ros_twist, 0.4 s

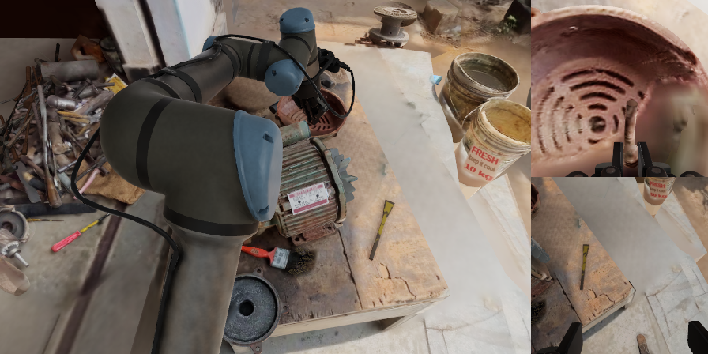R 376 -277 439, 49 1 -87, 1 -100 0, 87. L 818 147 58, 10 -23 -97, -40 -90 17, 15. Camera 137 -13 781, 51 23 -83, 42 -91 0

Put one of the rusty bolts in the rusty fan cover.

right_twist: {linear: {x: 0.000, y: 0.000, z: 0.000}, angular: {x: 0.00, y: 0.00, z: 0.00}}
right_gripper: {position: 0.087}
left_twist: {linear: {x: -0.003, y: -0.001, z: -0.048}, angular: {x: 0.00, y: 0.00, z: 0.00}}
left_gripper: {position: 0.000}
